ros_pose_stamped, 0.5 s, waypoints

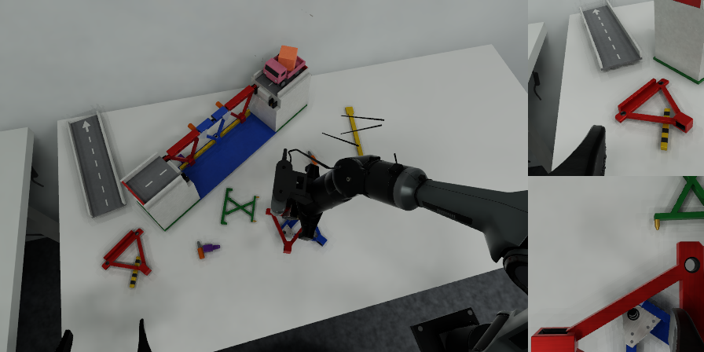R 319 -58 65, 16 42 -89, 92 -39 -1, 18. L 174 285 144, 93 -5 -36, -11 -98 -16, 100. Camera 98 54 740, 41 -11 -90, -26 -97 0
right_pose: {position: {x: 0.3194, y: -0.0577, z: 0.0646}, orientation: {x: -0.811, y: -0.537, z: -0.190, w: 0.135}}
right_gripper: {position: 0.0181}
left_pose: {position: {x: 0.1736, y: 0.2848, z: 0.1436}, orientation: {x: -0.821, y: 0.090, z: -0.563, w: 0.033}}
left_gripper: {position: 0.0998}

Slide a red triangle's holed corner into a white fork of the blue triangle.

right_pose: {position: {x: 0.2813, y: -0.0108, z: 0.0601}, orientation: {x: -0.625, y: -0.738, z: -0.164, w: 0.196}}
right_gripper: {position: 0.0169}
